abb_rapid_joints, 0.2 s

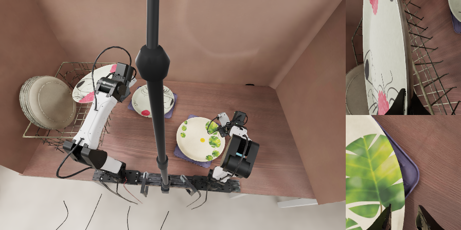R joints -20 86 42 -17 -16 -48, 330 -321 66, 53 9 -84, 46 -87 20, 21. L joints -16 82 99 -73 -37 32, 336 278 357, 58 49 -66, -29 -63 -72, 3. Camera -180 -30 964, 54 2 -84, 8 -100 2
T_ROB_R: MoveAbsJ [-19.9,85.6,42.1,-17.3,-15.9,-48.0], vmax, fine, tool0;
T_ROB_R: g_MoveTo 20.6;
T_ROB_L: MoveAbsJ [-15.5,82.4,99.3,-72.6,-37.4,31.7], vmax, fine, tool0;
T_ROB_L: g_MoveTo 3.0;

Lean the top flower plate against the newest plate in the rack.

T_ROB_R: MoveAbsJ [-20.7,86.3,42.0,-17.2,-17.4,-49.0], vmax, fine, tool0;
T_ROB_R: g_MoveTo 20.0;
T_ROB_L: MoveAbsJ [-8.0,89.0,105.9,-79.9,-39.2,19.8], vmax, fine, tool0;
T_ROB_L: g_MoveTo 0.0;
